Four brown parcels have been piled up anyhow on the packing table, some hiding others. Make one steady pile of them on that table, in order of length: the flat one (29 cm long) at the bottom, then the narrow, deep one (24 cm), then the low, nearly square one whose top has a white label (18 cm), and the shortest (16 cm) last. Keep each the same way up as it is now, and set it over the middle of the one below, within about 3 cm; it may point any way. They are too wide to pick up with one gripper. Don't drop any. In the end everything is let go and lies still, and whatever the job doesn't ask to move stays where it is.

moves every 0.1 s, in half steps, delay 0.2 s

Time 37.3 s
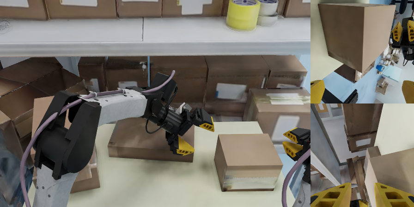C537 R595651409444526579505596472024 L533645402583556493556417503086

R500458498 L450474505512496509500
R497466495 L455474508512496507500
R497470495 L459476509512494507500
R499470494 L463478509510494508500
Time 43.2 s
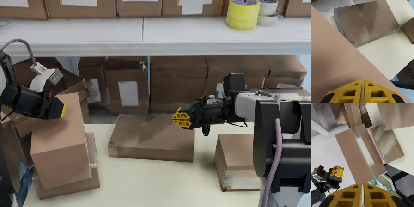C537 R510635413408532521523590463000 L436620401557569545579469447000

R435514511495494495500 L471472482527514502500
R431516512495494495500 L472476484529514502500
R417514515495492495500 L457480483531514501500
R433514513497494495500 L470484486524510499500
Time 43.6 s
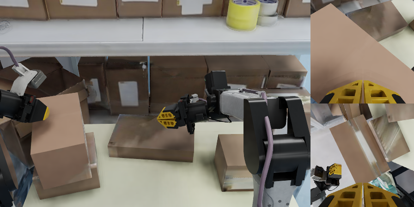C537 R499635412406532512525589462000 L426619399555566552579480442000

R432516509495494495500 L479494488522514499500
R429516512495496495500 L479502490522514499500
R415516513495494497500 L467512489524514499500
R430518510497496497500 L477510491518510496500
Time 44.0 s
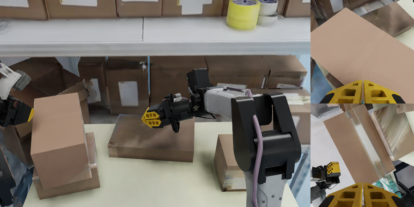C537 R488635412405532504528588462000 L417618398552562558578492438000

R434516509497496497500 L488512494519512496500
R443514513497498497500 L497510497519512496500
R442512515499498496500 L493510497519510496500
R443516511497498497500 L490508502520510497500
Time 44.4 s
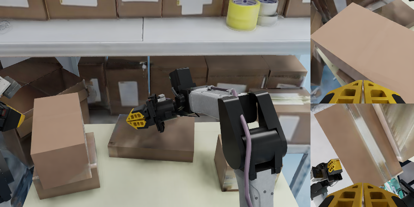C537 R477635412405531497530587462000 L412622396553559561577497436000

R453518509 L495504505518508496500
R461518511499502496500 L499504504515508494500
R468516512499502496500 L503502503515506494500
R468514513 L505502505513506493500
